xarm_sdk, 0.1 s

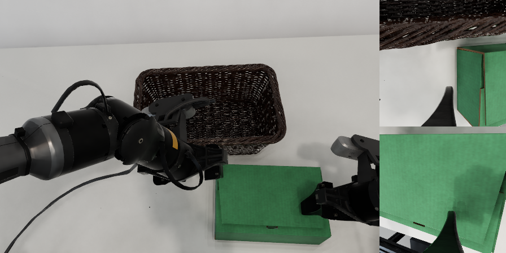R 155 -192 76, 10 42 -90, -3 -90 -43, 64. L 214 16 113, 12 -39 -91, -7 -92 38, 63. Camera 6 11 625, 50 4 -86, -1 -100 -5
right.set_servo_cartesian([154.6, -191.6, 76.1, -154.6, -4.3, -4.2])
right.set_gripper_position(545)
left.set_servo_cartesian([214.5, 16.4, 113.0, 157.2, -8.0, -1.3])
left.set_gripper_position(534)

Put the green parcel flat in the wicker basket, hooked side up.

right.set_servo_cartesian([154.5, -191.6, 76.1, -154.6, -4.2, -4.2])
right.set_gripper_position(544)
left.set_servo_cartesian([195.3, 3.3, 98.4, 156.3, -6.0, -1.8])
left.set_gripper_position(535)
